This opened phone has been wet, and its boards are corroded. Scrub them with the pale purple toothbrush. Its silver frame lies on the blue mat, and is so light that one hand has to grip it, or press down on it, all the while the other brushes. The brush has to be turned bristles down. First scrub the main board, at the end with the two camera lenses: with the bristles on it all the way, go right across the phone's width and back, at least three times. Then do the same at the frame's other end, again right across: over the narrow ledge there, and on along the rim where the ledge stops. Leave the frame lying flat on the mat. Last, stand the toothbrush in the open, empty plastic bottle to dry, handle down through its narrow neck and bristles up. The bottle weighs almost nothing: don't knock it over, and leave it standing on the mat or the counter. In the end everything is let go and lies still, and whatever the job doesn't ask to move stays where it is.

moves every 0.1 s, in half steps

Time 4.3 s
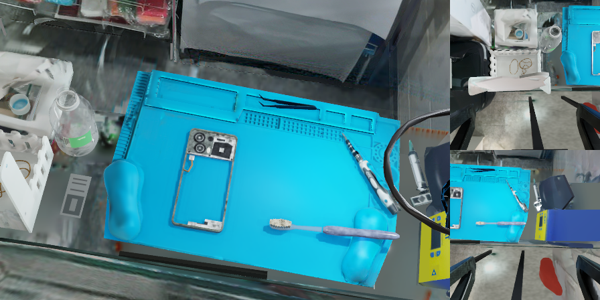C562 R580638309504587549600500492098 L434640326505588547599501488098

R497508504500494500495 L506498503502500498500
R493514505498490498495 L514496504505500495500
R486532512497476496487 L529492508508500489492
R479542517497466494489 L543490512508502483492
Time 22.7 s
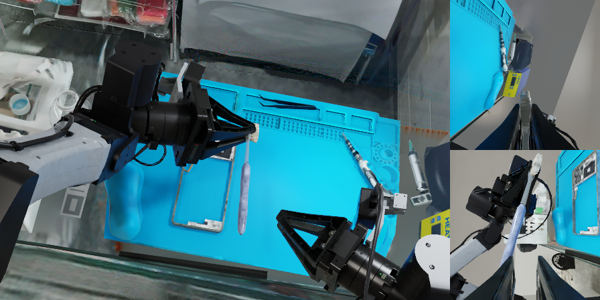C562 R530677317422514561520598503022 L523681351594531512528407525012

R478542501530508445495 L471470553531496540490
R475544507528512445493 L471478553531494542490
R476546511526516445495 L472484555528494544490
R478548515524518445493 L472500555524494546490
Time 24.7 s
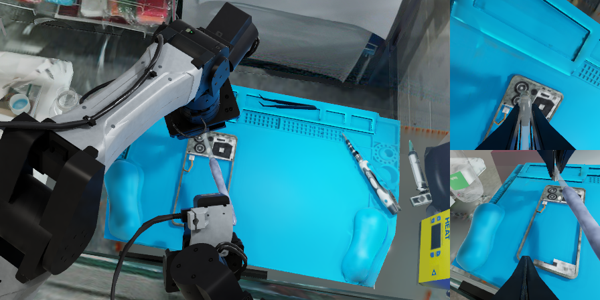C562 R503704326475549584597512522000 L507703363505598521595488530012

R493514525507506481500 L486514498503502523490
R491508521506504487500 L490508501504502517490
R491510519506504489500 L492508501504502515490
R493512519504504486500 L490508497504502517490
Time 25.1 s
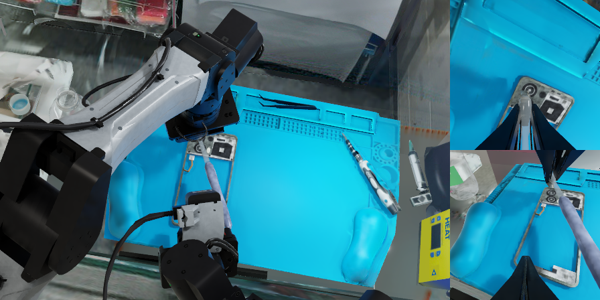C562 R502706328478548585597505522000 L505704363499598522595495530012

R491514521506504487500 L491512493502502518490
R491508519505504491500 L493510495502502514490
R494508513503504492500 L496506501503502510490
R494504511 L496502501503502506490
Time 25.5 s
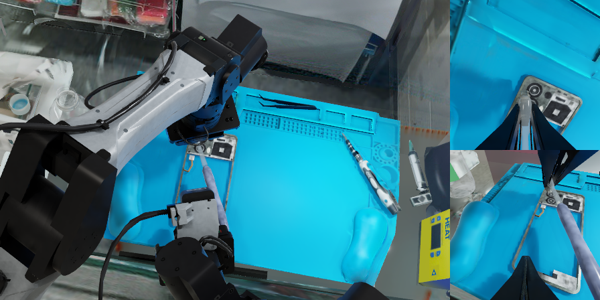C562 R502706330481548586598500522000 L504705362495597522595499530012

R494504511 L498502502503502506490
R495506509 L496502499501502506490
R495506509 L496502499501502506490
R497506506
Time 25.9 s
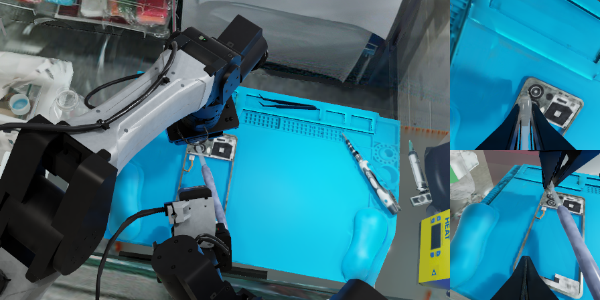C562 R501707331482548586598499521000 L504705362493597522595500530012

R499504504
hold
hold
hold
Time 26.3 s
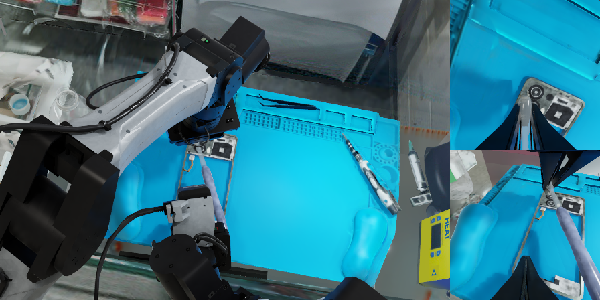C562 R501707331483547586598499520000 L504706362492597523596501529012

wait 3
R496516499
R494530499
R497540496 L500514498
R501538494 L500526498
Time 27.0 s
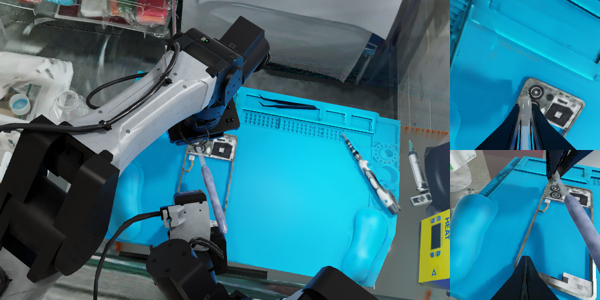C562 R500711331483548586598498521000 L504706362492597523596501529012

R505526495 L497540492
R509522491 L492554485
R510522489 L501544480
R510522487 L515530482
